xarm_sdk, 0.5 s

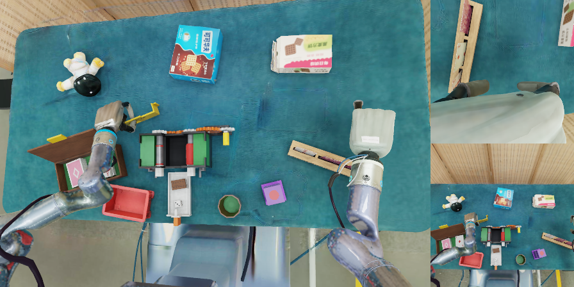R 453 -459 158, 15 6 -99, 99 -9 14, 41, tips -6 95 118, -20 137 140, -25 92 89, -46 87 89, -60 89 72. L 507 177 60, 11 -58 -81, 94 32 -11, 4, tips 20 96 103, 47 116 128, 43 85 81, 56 87 66, 71 88 55. Camera 342 -253 906, 10 19 -98, 1 -98 -19
right.set_servo_cartesian([453.4, -458.9, 158.1, 171.7, -4.1, 85.6])
right.set_gripper_position(342)
right.move_thumb(-6.3, 94.9, 118.0)
right.move_index(-19.7, 137.2, 140.5)
right.move_middle(-25.0, 91.5, 89.1)
right.move_ring(-45.8, 87.1, 88.7)
right.move_little(-59.6, 88.8, 71.6)
left.set_servo_cartesian([506.6, 176.9, 60.3, -172.4, 35.2, 113.4])
left.set_gripper_position(30)
left.move_thumb(20.3, 96.3, 102.6)
left.move_index(46.8, 115.7, 128.0)
left.move_middle(43.3, 85.2, 81.3)
left.move_ring(55.8, 87.1, 66.1)
left.move_little(71.4, 87.6, 55.4)

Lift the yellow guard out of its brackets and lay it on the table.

right.set_servo_cartesian([453.4, -459.1, 158.2, 171.8, -4.1, 85.5])
right.set_gripper_position(381)
right.move_thumb(-6.3, 95.0, 117.6)
left.set_servo_cartesian([507.1, 176.8, 58.0, -172.5, 35.2, 113.3])
left.set_gripper_position(0)
left.move_thumb(20.4, 96.3, 102.7)
left.move_index(46.8, 115.8, 128.0)
